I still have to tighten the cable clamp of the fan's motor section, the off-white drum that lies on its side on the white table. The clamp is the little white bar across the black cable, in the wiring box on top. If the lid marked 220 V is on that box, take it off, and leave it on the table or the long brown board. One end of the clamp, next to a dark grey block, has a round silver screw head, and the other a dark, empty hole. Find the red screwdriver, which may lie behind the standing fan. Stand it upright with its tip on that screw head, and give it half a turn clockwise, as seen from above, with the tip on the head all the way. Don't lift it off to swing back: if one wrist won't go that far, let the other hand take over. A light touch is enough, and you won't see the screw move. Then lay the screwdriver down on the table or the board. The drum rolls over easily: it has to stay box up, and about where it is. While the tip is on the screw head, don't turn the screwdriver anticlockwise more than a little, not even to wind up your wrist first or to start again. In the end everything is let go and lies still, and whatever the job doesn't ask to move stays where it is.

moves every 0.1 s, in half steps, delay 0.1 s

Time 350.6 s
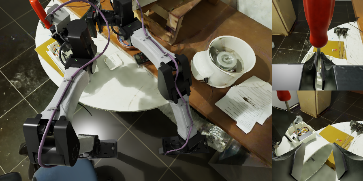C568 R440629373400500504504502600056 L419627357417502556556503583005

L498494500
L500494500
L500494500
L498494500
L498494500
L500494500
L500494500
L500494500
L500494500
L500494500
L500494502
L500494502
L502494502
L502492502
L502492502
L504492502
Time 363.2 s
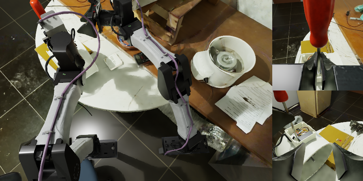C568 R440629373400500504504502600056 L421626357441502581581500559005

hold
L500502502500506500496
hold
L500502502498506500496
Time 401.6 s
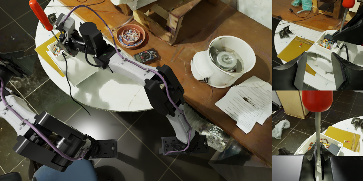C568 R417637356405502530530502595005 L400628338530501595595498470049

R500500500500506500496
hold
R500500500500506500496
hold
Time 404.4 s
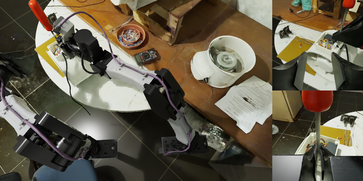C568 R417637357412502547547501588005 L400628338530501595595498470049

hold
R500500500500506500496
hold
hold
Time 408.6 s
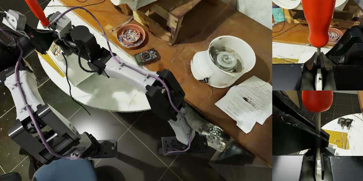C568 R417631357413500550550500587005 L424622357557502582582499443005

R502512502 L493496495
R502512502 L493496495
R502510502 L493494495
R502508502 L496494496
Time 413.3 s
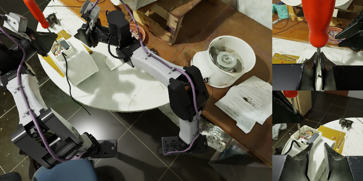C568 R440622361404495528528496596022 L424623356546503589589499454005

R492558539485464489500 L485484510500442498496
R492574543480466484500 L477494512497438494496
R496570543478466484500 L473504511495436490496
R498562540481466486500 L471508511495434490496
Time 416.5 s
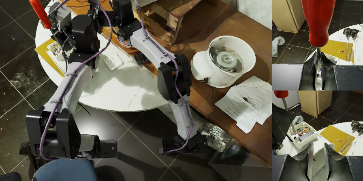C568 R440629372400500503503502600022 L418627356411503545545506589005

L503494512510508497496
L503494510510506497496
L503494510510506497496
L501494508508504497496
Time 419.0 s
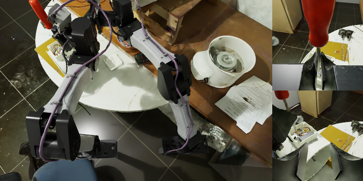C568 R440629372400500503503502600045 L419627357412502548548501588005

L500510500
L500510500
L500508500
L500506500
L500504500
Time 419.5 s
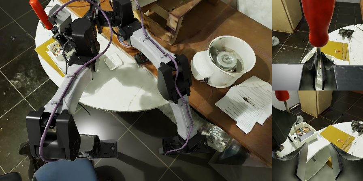C568 R440629372400500503503502600045 L419628357412502548548501588005

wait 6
L500502502500502500496
L500502502500504500496
hold
L500500502498506500496
L502500500498508500496
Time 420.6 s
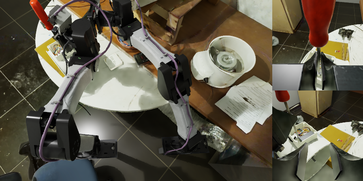C568 R440629372400500503503502600045 L419628357413502548548501587005

L502500500498508500496
L502502498498508500496
L500502498498506500496
L500500498498506500496
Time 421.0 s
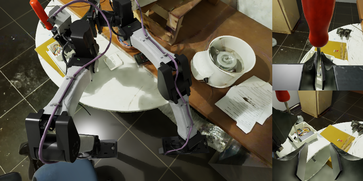C568 R440629372400500503503502600045 L419628357414502552552501586005

L500500500
L500502500498506500496
L500500498498506500496
L500500498498506500496
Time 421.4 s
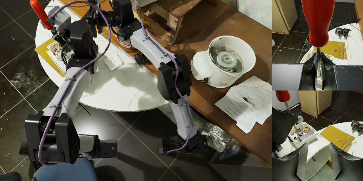C568 R440629372400500503503502600045 L419628357416502554554501584005

hold
L500500500498506500496
hold
L500500500500506500496
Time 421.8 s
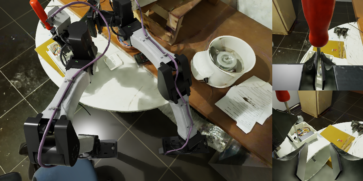C568 R440629372400500503503502600045 L419628357417502556556501583005

hold
L500500500500506500496
hold
L500500500500506500496
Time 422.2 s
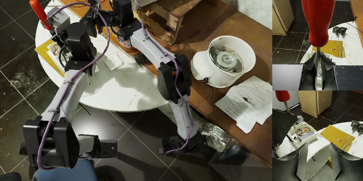C568 R440629372400500503503502600045 L419628357419502558559501581005

hold
L500500500500506500496
hold
L500500502500506500496
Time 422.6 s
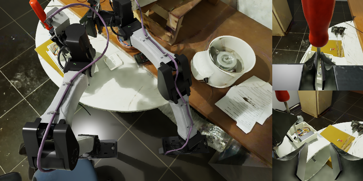C568 R440629372400500503503502600045 L419628357420502561561501580005

hold
L500500502500506500496
L502500500500506500496
L502500500500506502496
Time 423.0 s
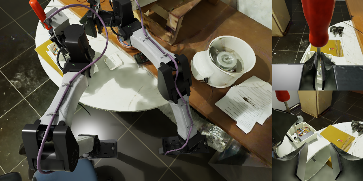C568 R440629372400500503503502600045 L419628357422503563563501578005

L502500500500506502496
hold
L500500502498506502496
hold
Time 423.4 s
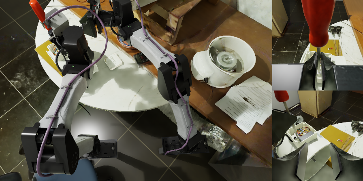C568 R440629372400500503503502600045 L419628357424503565565501576005

L498500502500506500496
hold
L500500502500506500496
hold
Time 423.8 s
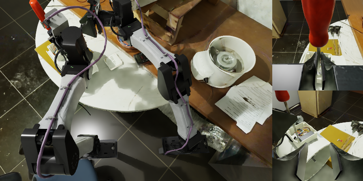C568 R440629372400500503503502600045 L419628357425503567567501575005

L502500502500506500496
L500500500500506500496
L502500500500508500496
L502500500500506500496
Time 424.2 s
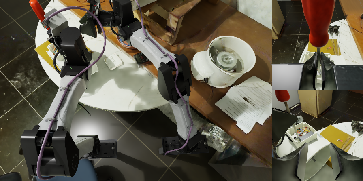C568 R440629372400500503503502600045 L419628357427503569569501573005

L500500502500506500496
hold
L500500502500506500496
hold
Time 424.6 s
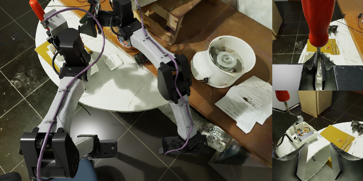C568 R440629372400500503503502600045 L419628358429503571571501571005

hold
hold
hold
hold
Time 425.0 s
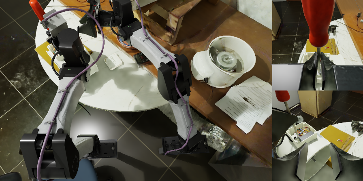C568 R440629372400500503503502600045 L419628358430503572572501570005

hold
L500502500500502500496
L500502500500504500496
hold
L500502500500504500496
L500502500498506500496
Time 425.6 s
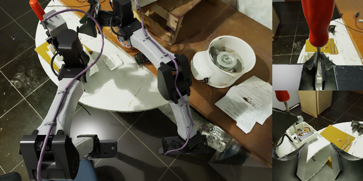C568 R440629372400500503503502600045 L419628358432503573573500568005

L502500500498506500496
L502502502
L502502500500506500496
L500502500500506500496
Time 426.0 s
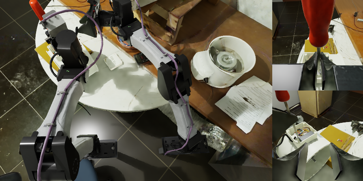C568 R440629372400500503503502600045 L419628358433503574575501567005

L502502500500506500496
L500502502498506500496
hold
L500502502500506500496
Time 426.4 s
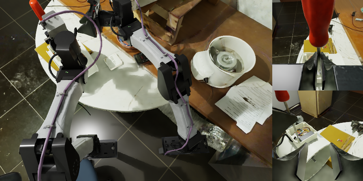C568 R440629372400500503503502600045 L419628358436503576576500564005

hold
L502500500500506500496
hold
L502500500500506500496
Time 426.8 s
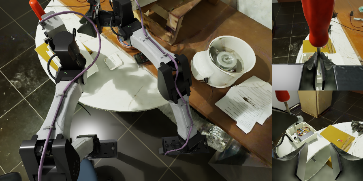C568 R440629372400500503503502600045 L420628358437503578578500563005

L500502500500506500496
L502502500500506500496
L500500502498506500496
L500502502
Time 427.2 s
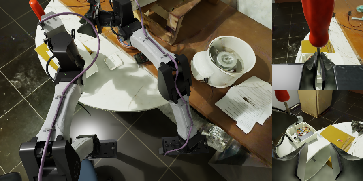C568 R440629372400500503503502600045 L420628358440503580580500560005

L500502502498506500496
L500500500500506500496
L500500500500506500496
L502500500500506500496
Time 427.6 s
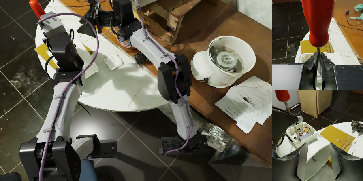C568 R440629372400500503503502600045 L420628358442503581581500558005

hold
L500502500500506500496
L500502500
L500500500500506500496
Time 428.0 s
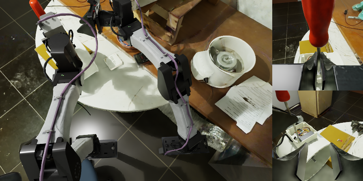C568 R440629372400500503503502600045 L420628358444503583583500556005

hold
L500500500500506500496
hold
L500500500500506500496
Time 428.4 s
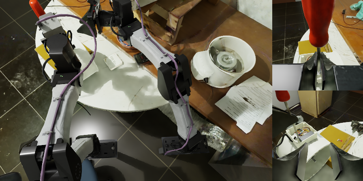C568 R440629372400500503503502600045 L420628358446503584584500554005

hold
L500500500500506500496
hold
L500500500500506500496
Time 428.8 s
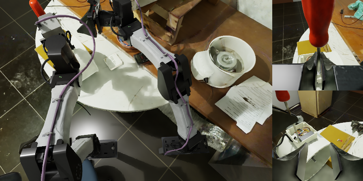C568 R440629372400500503503502600045 L420628358449503586586500551005

L500500500
L502500500500506500496
hold
L500500500500506500496
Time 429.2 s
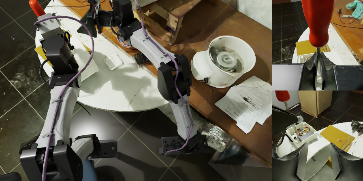C568 R440629372400500503503502600045 L420628358451503587587500549005

L500500500
L502502500500506500496
L500500500
L500500500500506500496
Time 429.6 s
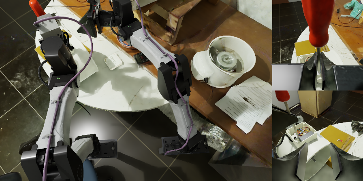C568 R440629372400500503503502600045 L420628358453503588588500547005

L500500502500506500496
L500502502500506500496
L500500500500506500496
L502500500
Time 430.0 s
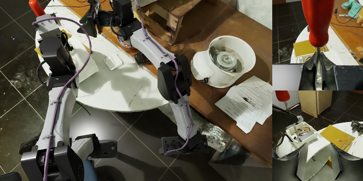C568 R440629372400500503503502600045 L420628358456503590590500544005

L502502500498506500496
hold
L500500500500506500496
L500500500
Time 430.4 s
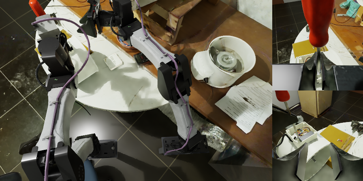C568 R440629372400500503503502600045 L420628358458503591591500542005

L500502500500506500496
hold
L500502500500506500496
hold
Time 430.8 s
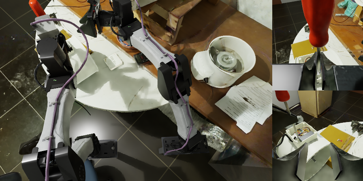C568 R440629372400500503503502600045 L420628358460503592592500540005

hold
hold
hold
hold
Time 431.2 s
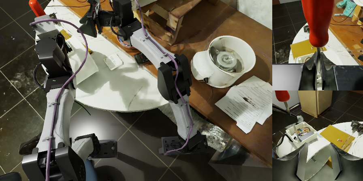C568 R440629372400500503503502600045 L420628358461503592592500539005

L500500500500502500496
L500502502500504500496
L500500502500506500496
L502502502
L502502502500506500496
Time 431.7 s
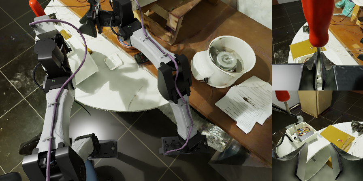C568 R440629372400500503503502600045 L420628358464503593593499536005

hold
L502502502500506500496
hold
L502500502500506500496
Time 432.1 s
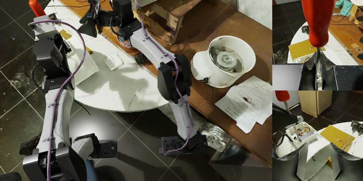C568 R440629372400500503503502600045 L420628358466503594594499534005

L502500502500506500496
L502502502500506500496
L502500500500506500496
L502500500500506500496
